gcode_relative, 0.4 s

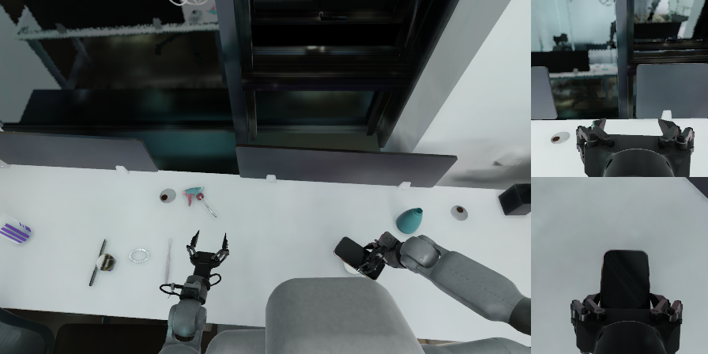R 365 -288 89, 23 31 -92, 79 -61 -1, 85. L 419 216 218, 96 -12 -25, -12 -99 0, 89. Camera 22 33 1301, 49 0 -87, -2 -100 -1

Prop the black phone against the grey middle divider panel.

T1 G91 G1 X0.4 Y0.2 Z6.9 A0.0 B-0.1 C0.1 S70.0
